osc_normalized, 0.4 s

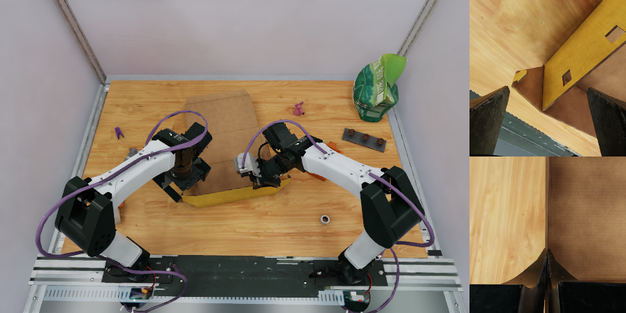R 233 -37 89, -13 66 -74, 98 20 0, 2. L 221 160 99, 14 14 -98, 75 -66 1, 87. Camera -162 10 956, 50 2 -87, 1 -100 -1

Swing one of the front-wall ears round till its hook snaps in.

[0.000, 0.000, 0.000, 0.000, 0.000, 0.000, 1.00, 0.077, -0.010, 0.000, 0.002, 0.003, 0.005, -0.87]
